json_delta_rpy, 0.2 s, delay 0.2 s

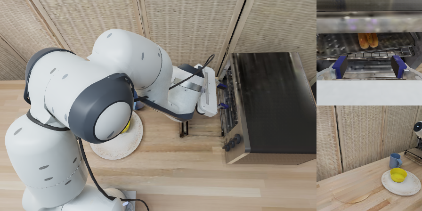R 411 -451 164, -2 -85 -52, -100 3 0, 78. Camera -1 -250 919, 44 7 -89, 3 -100 -6

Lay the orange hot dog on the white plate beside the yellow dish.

{"arm": {"position": {"x": -0.1, "y": -1.5, "z": -0.1}, "rotation": {"roll": -0.4, "pitch": 0.0, "yaw": 0.0}, "grip": 0.96}}
